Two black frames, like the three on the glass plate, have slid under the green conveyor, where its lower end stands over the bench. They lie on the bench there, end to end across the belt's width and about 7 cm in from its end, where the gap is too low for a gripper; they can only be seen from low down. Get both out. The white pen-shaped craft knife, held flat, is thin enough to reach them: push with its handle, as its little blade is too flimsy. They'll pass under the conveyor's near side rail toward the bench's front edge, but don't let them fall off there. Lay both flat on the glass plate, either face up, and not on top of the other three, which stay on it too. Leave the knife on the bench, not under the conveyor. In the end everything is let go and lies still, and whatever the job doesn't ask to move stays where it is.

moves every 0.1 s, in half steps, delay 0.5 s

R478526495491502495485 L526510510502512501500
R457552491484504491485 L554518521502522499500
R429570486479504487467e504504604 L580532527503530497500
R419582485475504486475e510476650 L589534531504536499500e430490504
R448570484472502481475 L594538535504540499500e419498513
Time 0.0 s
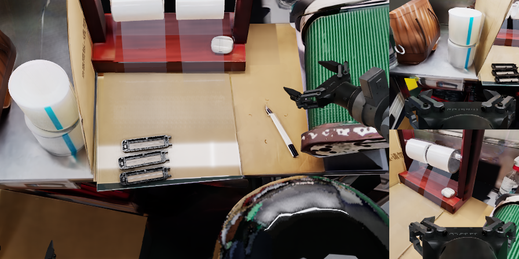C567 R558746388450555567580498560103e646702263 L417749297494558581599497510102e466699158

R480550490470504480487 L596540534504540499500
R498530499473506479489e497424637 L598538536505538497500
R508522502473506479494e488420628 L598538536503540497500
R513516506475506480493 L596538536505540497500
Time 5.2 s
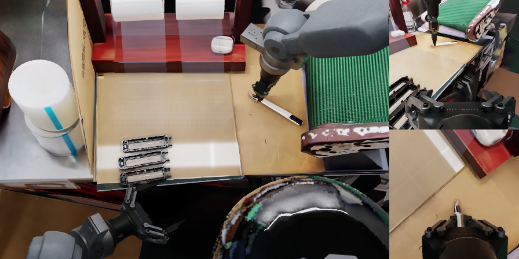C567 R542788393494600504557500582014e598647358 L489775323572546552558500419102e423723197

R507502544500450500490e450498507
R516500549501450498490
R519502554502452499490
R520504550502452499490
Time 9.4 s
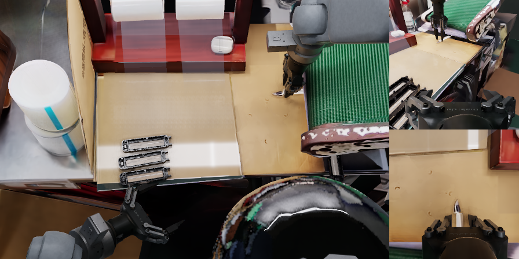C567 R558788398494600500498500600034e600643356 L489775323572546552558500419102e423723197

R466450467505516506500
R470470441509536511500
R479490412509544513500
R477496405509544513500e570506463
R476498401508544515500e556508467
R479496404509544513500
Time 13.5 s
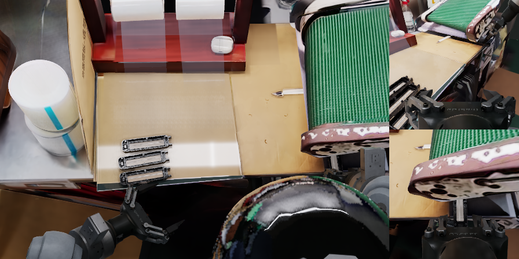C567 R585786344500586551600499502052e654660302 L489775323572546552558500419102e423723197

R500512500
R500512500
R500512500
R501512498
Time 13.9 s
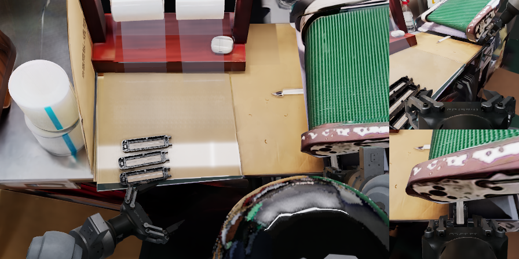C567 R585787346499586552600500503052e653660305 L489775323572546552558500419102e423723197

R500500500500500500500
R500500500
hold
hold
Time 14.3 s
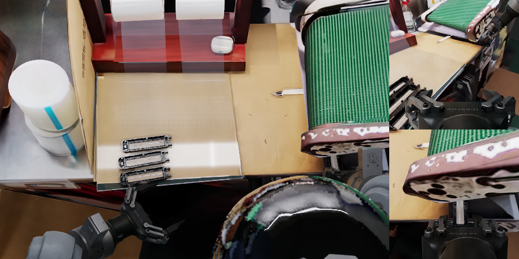C567 R585789346499585552600500502052e652661309 L489775323572546552558500419102e423723197

R500500500500500500460
R500498500500500500460
R504500499500500500460
R502500499500500500470
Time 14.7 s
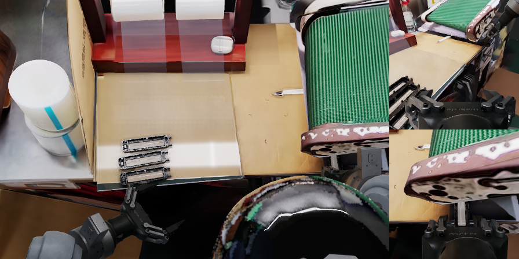C567 R584790347498585552600500502052e651661310 L489775323572546552558500419102e423723197

R500500500500500500470
R500500500500500500470
hold
R500498487
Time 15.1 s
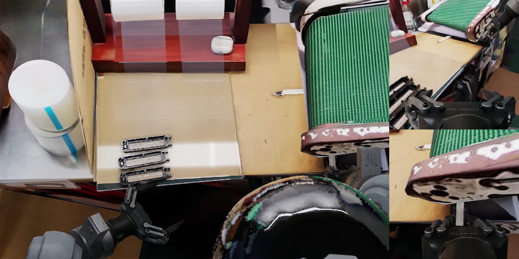C567 R584789347498585552600501503032e651661310 L489775323572546552558500419102e423723197

R500496473
R500496454
R499498443
R498500439
R496500438
R496498438
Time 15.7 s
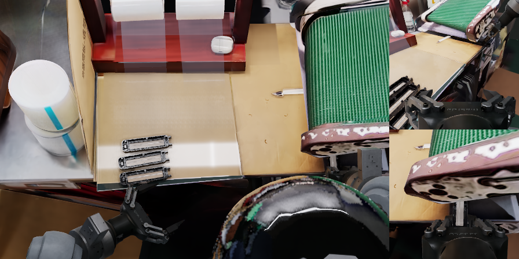C567 R585789346498585553600500503032e651661310 L489775323572546552558500419102e423723197

R497498436
R476482455
R453464475498496501490e496514507
R404464493501484504490e471538546
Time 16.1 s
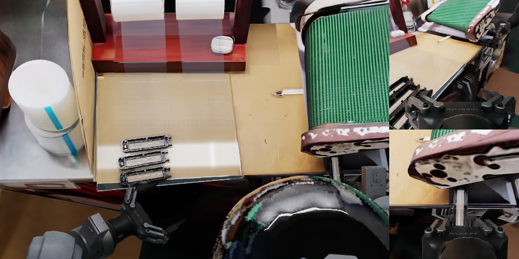C567 R585789336499585553600500502032e651661311 L489775323572546552558500419102e423723197

R379476498501476502490
R357484502499470504490
R358484506499470504490e428568572
R368486535501470504490e449542545
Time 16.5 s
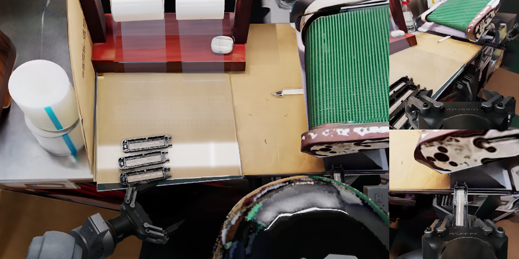C567 R584787326499585552600499503032e647665317 L489775323572546552558500419102e423723197

R380492555499472504490
R388492585503472503490
R392492599505472504490
R398494600505472504490e471488527
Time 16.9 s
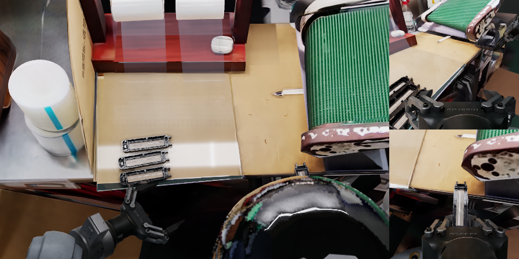C567 R565783326493585552599499516032e638673330 L489775323572546552558500419102e423723197

R402494602505472504490e472492523
R402494600503474503490
R402494602504474501490
R402494602504472501490
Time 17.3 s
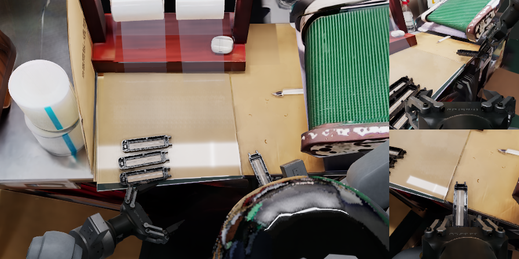C567 R539783337480586546592500539032e626677341 L489775323572546552558500419102e423723197

R402494600504472501490e451500529
R423504587504482501490e458512521
R439516569503490503490
R463524539
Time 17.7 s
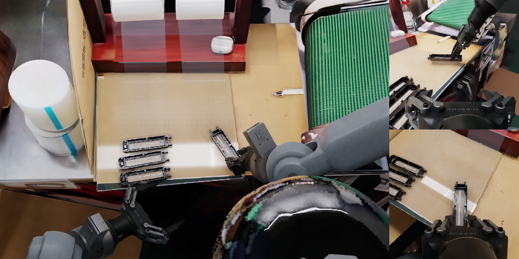C567 R519783354470586541582501557032e619675347 L489775323572546552558500419102e423723197

R478520525
R489512509
R494504505
R496498501
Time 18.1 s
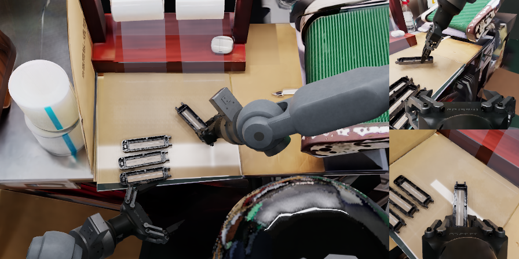C567 R502784371463585537571501570032e609675352 L489775323572546552558500419102e423723197

R496498499
R496498499
R496498499
R497500497
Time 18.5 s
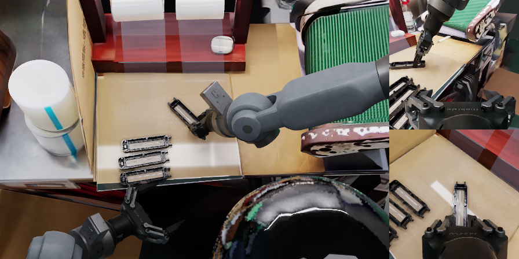C567 R498787376463585537570500571032e605676354 L489775323572546552558500419102e423723197

hold
hold
hold
R498498499500500500518
R498498499500500500518
R500500500500500500516
R502500501500500500505
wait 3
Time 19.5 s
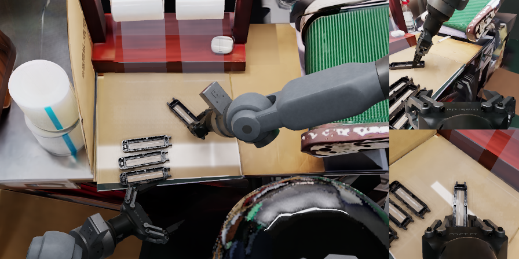C567 R498787376462585537570500571032e605677354 L489775323572546552558500419102e423723197

R507474498
R512446495
R543450515497484491500
R574472533493468481500
R603488559495466475500
R608496563495464475500
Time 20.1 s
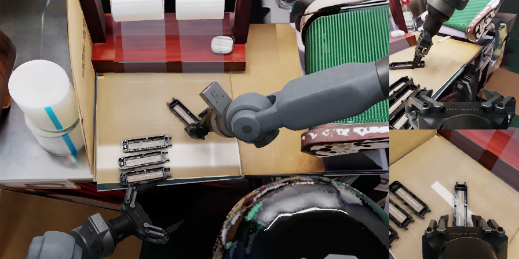C567 R498786375462585537570500571048e606675354 L489775323572546552558500419102e423723197

R608498563493464475495
R610500563493466475495
R610498565495466475494
R613500562493464475500e469430513
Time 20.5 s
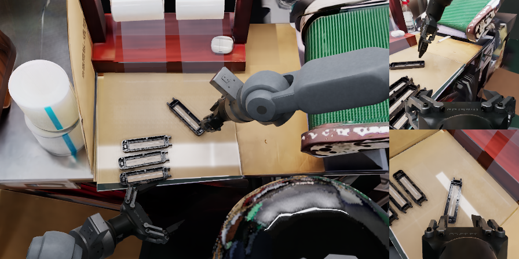C567 R508780377465590527557498582048e613667352 L489775323572546552558500419102e423723197

R608500558493464475495e452430519
R609502561496464474500
R589512544498476480500
R571520528499488489500
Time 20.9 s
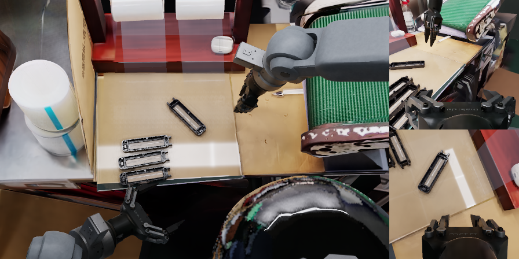C567 R529780386475596512530496595044e616656350 L489775323572546552558500419102e423723197

R546520512500494494500
R533516508499496496500e486492504
R514508502e486490504
R508500507
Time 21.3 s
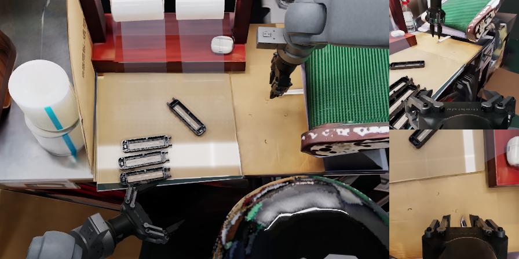C567 R550781395489599502504499600039e609646353 L489775323572546552558500419102e423723197

R500496506
R499498504
R499498504
R499498504
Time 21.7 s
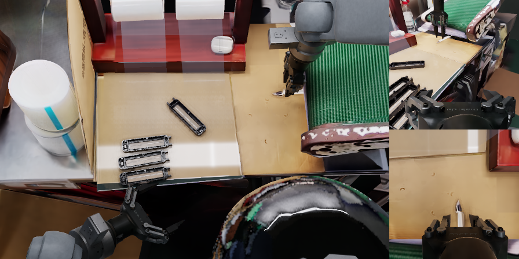C567 R558785397493600500499500600039e608645354 L489775323572546552558500419102e423723197

R499498504
R499498504
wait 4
R502506501
R502512501500498500500
R501514498
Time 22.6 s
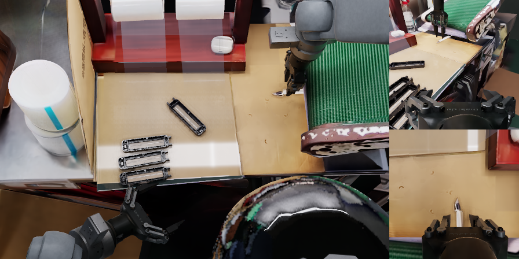C567 R559784398493600500498499600039e607644354 L489775323572546552558500419102e423723197

R501516496500496500500
R501516496e483498507
R504514495500496500500e483496507
R505510497
R502510501
R500512500
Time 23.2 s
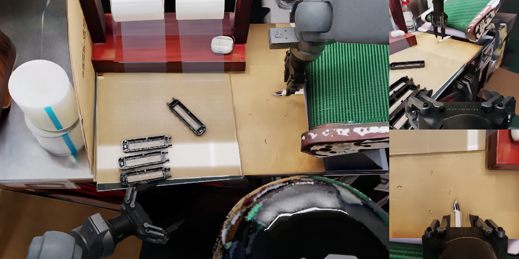C567 R559786399493600501497499600039e606645354 L489775323572546552558500419102e423723197

R501514496
R499514498
R500500500
R500500500
